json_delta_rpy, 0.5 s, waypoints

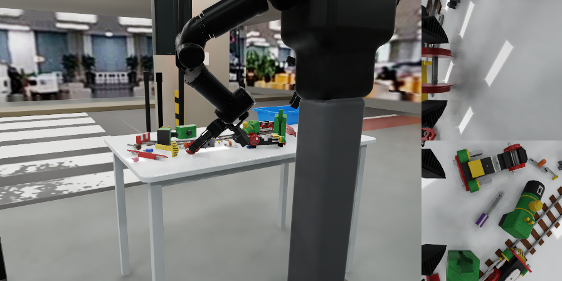R 337 -156 169, 32 30 -90, 79 -61 8, 83. L 369 309 20, 53 47 -71, -67 74 0, 72. Camera -729 828 344, 86 -46 -23, -47 -88 0

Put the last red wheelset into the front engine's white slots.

{"right": {"position": {"x": -0.2, "y": -0.1, "z": -0.1}, "rotation": {"roll": 0.1, "pitch": 0.0, "yaw": 0.0}}, "left": {"position": {"x": 3.7, "y": 2.6, "z": -4.2}, "rotation": {"roll": 0.0, "pitch": 0.1, "yaw": 0.0}, "grip": 0.69}}
